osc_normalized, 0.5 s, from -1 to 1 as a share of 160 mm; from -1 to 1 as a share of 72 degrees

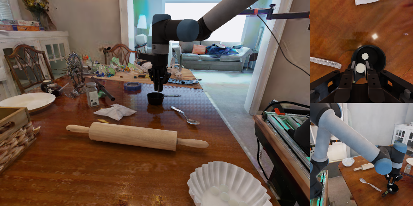R 582 -182 88, 1 1 -100, 83 -56 0, 17. Camera 438 539 329, 20 -89 -40, -97 -23 3

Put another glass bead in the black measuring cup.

[0.003, -0.001, 0.003, 0.000, 0.000, 0.000, 1.00]
